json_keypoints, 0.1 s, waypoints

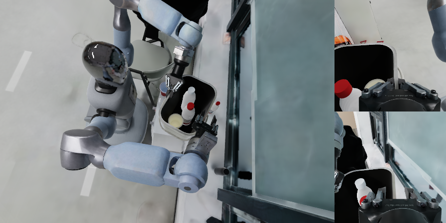R 474 -137 1203, 30 80 -52, 93 -36 -2, 42. L 301 -72 1107, -15 -77 -61, -91 34 -21, 8. Camera 269 -379 1860, 5 32 -95, 98 15 10
{"right": {"points": [438.0, -233.2, 1265.1, 445.1, -126.0, 1203.5, 502.5, -147.9, 1202.5]}, "left": {"points": [319.2, 20.7, 1181.1, 288.4, -67.4, 1104.4, 314.3, -77.2, 1110.4]}}

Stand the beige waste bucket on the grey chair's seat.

{"right": {"points": [438.9, -233.2, 1266.2, 445.1, -126.0, 1204.3, 502.8, -147.9, 1203.0]}, "left": {"points": [332.7, 44.3, 1178.9, 306.1, -45.3, 1103.0, 324.4, -52.1, 1107.3]}}
